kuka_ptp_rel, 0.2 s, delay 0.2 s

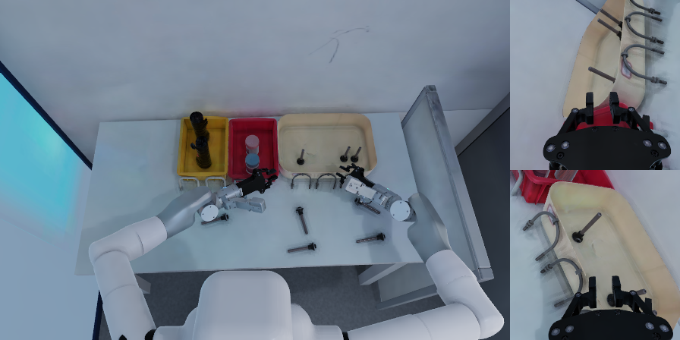R joints 57 72 -79 -84 31 -17 18, 548 -302 128, 70 57 -43, 70 -39 60, 19. L joints -64 30 98 -74 -7 -18 13, 541 -66 116, 50 -86 -11, -51 -19 -84, 19. Camera 10 -15 1262, 43 1 -90, 1 -100 0

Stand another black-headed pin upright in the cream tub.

R: PTP_REL {A1 0.92, A2 0.59, A3 -0.48, A4 -1.49, A5 -5.54, A6 -1.39, A7 1.45}
R: GRIP(19.8)
L: PTP_REL {A1 -2.15, A2 2.49, A3 1.98, A4 -0.30, A5 7.12, A6 -3.38, A7 0.76}
L: GRIP(19.6)
